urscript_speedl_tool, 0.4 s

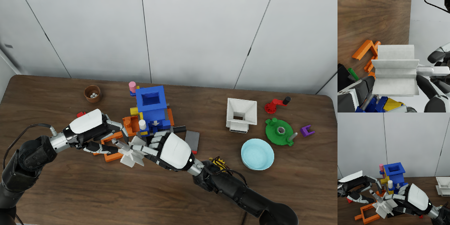R -87 809 255, -83 47 29, -47 -88 6, 62, tips -11 115 183, -8 196 178, -16 123 108, -30 128 112, -51 130 118. L -139 754 265, 67 61 -42, 73 -44 53, 30, tips 47 136 168, 44 184 164, 39 129 100, 54 131 101, 76 130 103. Camera 1005, 0 90 44, 100 0 0

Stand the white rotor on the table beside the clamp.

speedl(in_tool([0.000, 0.000, 0.000, 0.00, 0.00, 0.00]), a=5) # right
rq_move(214) # right
set_thumb([0.000, 0.000, 0.000]) # right
set_index([0.000, 0.000, 0.000]) # right
set_middle([0.000, 0.000, 0.000]) # right
set_ring([0.000, 0.000, 0.000]) # right
set_little([0.000, 0.000, 0.000]) # right
speedl(in_tool([-0.001, 0.000, 0.002, -0.01, 0.00, 0.01]), a=5) # left
rq_move(213) # left
set_thumb([-0.005, 0.013, -0.003]) # left
set_index([-0.003, -0.013, -0.003]) # left
set_middle([0.000, 0.000, 0.000]) # left
set_ring([0.000, 0.000, 0.000]) # left
set_little([0.000, 0.000, 0.000]) # left
